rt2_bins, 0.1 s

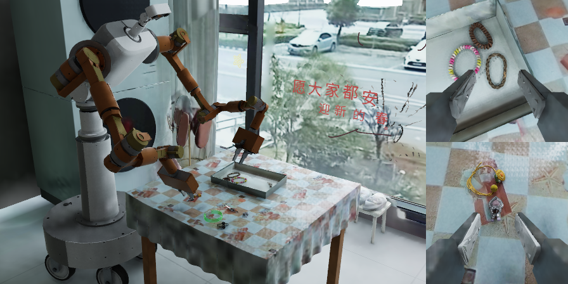R 327 -149 37, 16 51 -85, 96 -28 1, 34. L 442 192 76, -32 -42 -85, -80 60 0, 43. Camera 999 -1677 881, -32 88 -34, 94 34 0

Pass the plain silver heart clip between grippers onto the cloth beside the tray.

0 128 128 125 128 128 128 155 128 128 128 128 128 128 126
